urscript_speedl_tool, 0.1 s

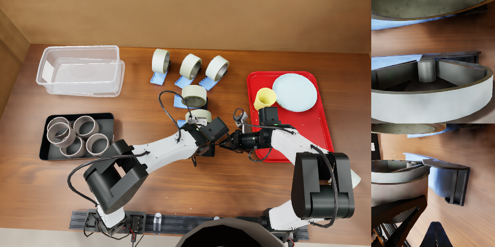R 131 827 268, -78 62 9, 62 78 2, 0. L 35 843 268, 1 96 28, 100 1 -6, 80. Camera 908, 0 92 39, 100 0 0

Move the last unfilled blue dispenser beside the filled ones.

speedl(in_tool([0.000, 0.000, 0.000, 0.00, 0.00, 0.00]), a=5) # right
rq_move(255) # right
speedl(in_tool([0.005, -0.005, -0.002, -0.02, 0.01, -0.05]), a=5) # left
rq_move(132) # left
